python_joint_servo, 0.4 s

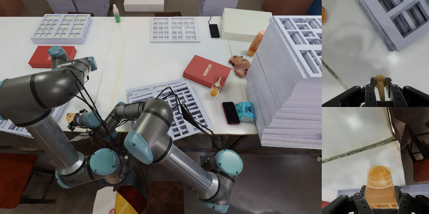R joints 152 -39 83 -184 -87 -2, 281 566 56, 31 70 -65, -91 41 0, 59. L joints 107 -67 102 -124 -90 62, 523 579 67, 0 0 -100, 70 71 0, 26. Camera -171 19 984, 51 1 -86, 1 -100 -1
right.servo_j([2.661, -0.678, 1.451, -3.212, -1.524, -0.039])
right.gripper.move(0.059)
left.servo_j([1.870, -1.174, 1.773, -2.170, -1.572, 1.077])
left.gripper.move(0.026)

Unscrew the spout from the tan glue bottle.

right.gripper.move(0.020)
left.servo_j([1.868, -1.165, 1.766, -2.164, -1.572, 1.085])
left.gripper.move(0.000)
